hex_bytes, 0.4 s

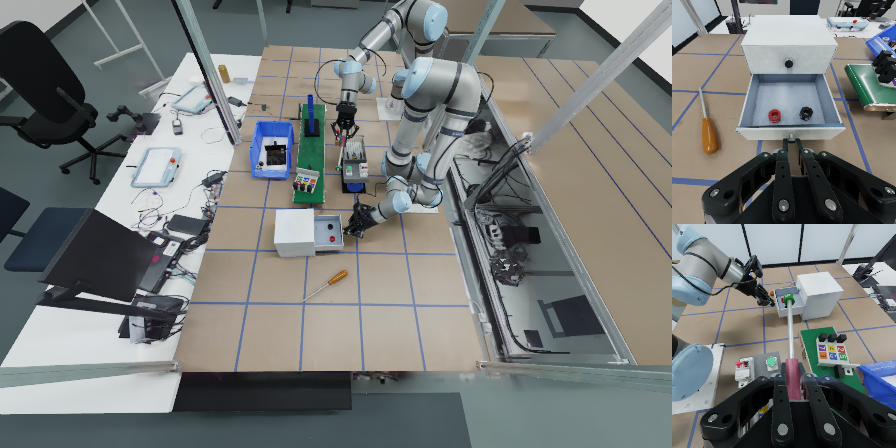R 66 767 859, -9 78 -62, -99 0 14, 20. L 90 945 491, -64 76 -4, -6 0 100, 15. Camera 1032, 4 87 49, 100 -5 0

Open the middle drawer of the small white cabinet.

800800800800800800FF37FD7FE806800800800F54
